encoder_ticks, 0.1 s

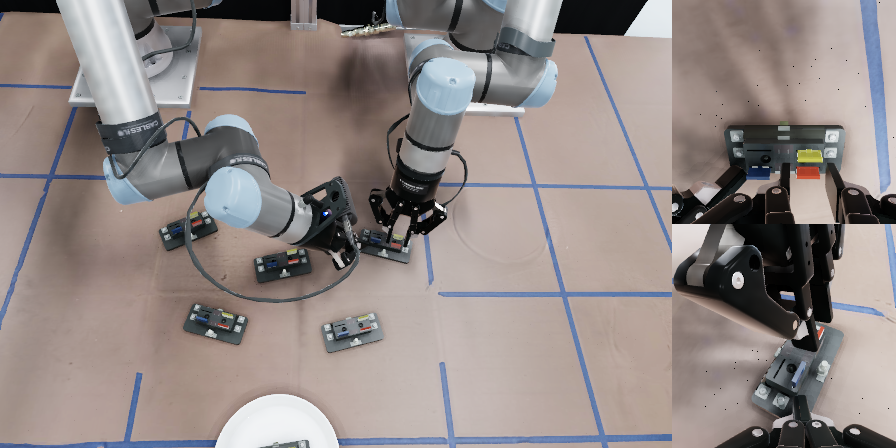R joints 108 -54 109 -151 -48 -82, 464 110 20, -15 67 -73, 98 21 0, 0. L joints -96 -103 -135 -15 87 189, 461 176 41, 28 -8 -96, 27 96 0, 28. Camera 871 14 798, -50 6 -86, 2 100 6
3280,1430,3291,326,1503,1113,0,954,881,515,1874,3040,4197,28

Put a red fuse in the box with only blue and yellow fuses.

3280,1430,3291,326,1503,1113,0,949,893,555,1787,3050,4195,31
